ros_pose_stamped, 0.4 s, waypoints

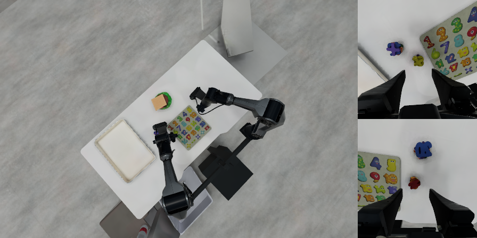R 330 -173 76, 0 -1 -100, 10 -99 1, 60. L 326 151 81, 0 1 -100, -42 -91 -1, 61. Camera 290 79 943, 9 -8 -99, -66 -75 0
right_pose: {position: {x: 0.3302, y: -0.1734, z: 0.0763}, orientation: {x: 0.999, y: 0.052, z: -0.002, w: 0.003}}
right_gripper: {position: 0.0599}
left_pose: {position: {x: 0.3256, y: 0.1506, z: 0.0810}, orientation: {x: -0.977, y: 0.212, z: 0.000, w: 0.005}}
left_gripper: {position: 0.0613}

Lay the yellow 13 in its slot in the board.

right_pose: {position: {x: 0.3321, y: -0.1712, z: 0.0752}, orientation: {x: 0.999, y: 0.052, z: 0.001, w: 0.001}}
right_gripper: {position: 0.0598}
left_pose: {position: {x: 0.3290, y: 0.1426, z: 0.0747}, orientation: {x: -0.976, y: 0.219, z: 0.004, w: 0.003}}
left_gripper: {position: 0.0605}
